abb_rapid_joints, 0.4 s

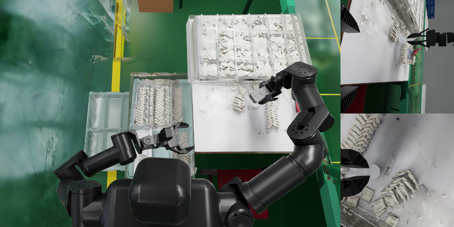R joints 52 -131 -16 -64 -23 -36 57, 482 -478 485, 0 0 -100, 87 50 0, 15. L joints -23 37 -54 -135 34 38 -10, 295 -142 493, 20 -93 -31, -98 -21 0, 94. Camera 60 -18 1526, 32 -1 -95, 0 -100 1
T_ROB_R: MoveAbsJ [52.0,-130.8,-16.4,-63.6,-22.6,-36.2,56.6], vmax, fine, tool0;
T_ROB_R: g_MoveTo 14.6;
T_ROB_L: MoveAbsJ [-22.5,36.8,-53.9,-134.8,34.3,37.9,-10.0], vmax, fine, tool0;
T_ROB_L: g_MoveTo 93.9;

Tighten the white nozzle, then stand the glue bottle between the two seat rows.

T_ROB_R: MoveAbsJ [52.5,-130.7,-16.7,-63.5,-22.4,-36.1,56.2], vmax, fine, tool0;
T_ROB_R: g_MoveTo 0.0;
